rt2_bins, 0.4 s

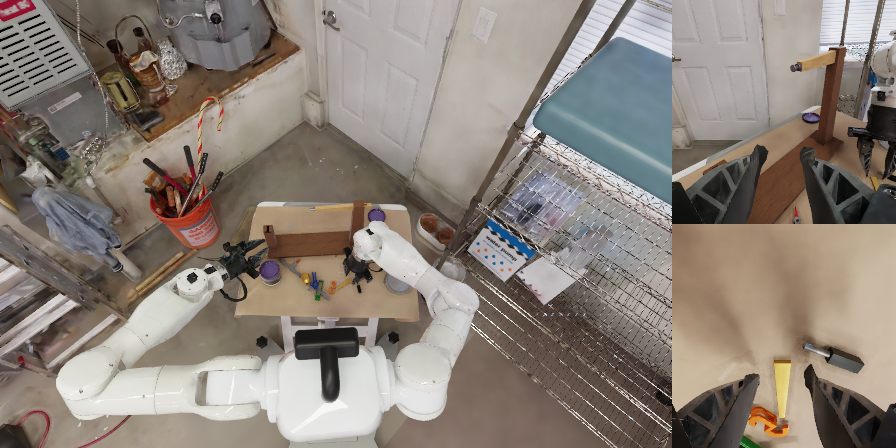R 401 -88 19, -15 22 -96, -83 -55 0, 34. L 425 195 240, 66 -68 -31, -72 -70 0, 31. Camera -99 3 1283, 50 -3 -86, -3 -100 2

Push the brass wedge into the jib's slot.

0 127 129 127 128 129 128 156 128 128 128 128 128 128 159
